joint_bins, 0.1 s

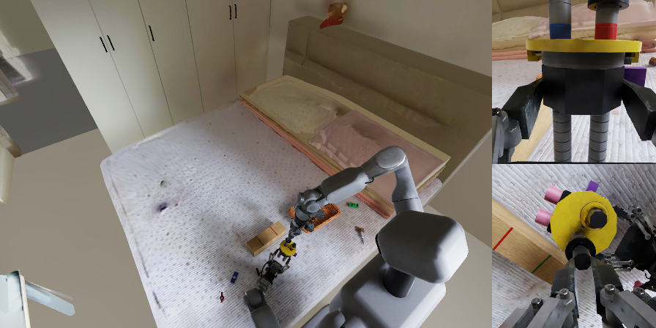R joints 60 64 -107 106 -53 41 -7, 427 -32 278, 6 22 -97, -79 61 9, 16. L joints 59 -67 -8 -75 -20 -31 57, 414 -10 167, 31 -95 2, -94 -31 -15, 64. Camera 41 520 1495, 56 -40 -73, -58 -81 0

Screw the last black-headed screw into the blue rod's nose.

133 132 121 129 157 117 117 0 128 128 128 128 128 128 128 129
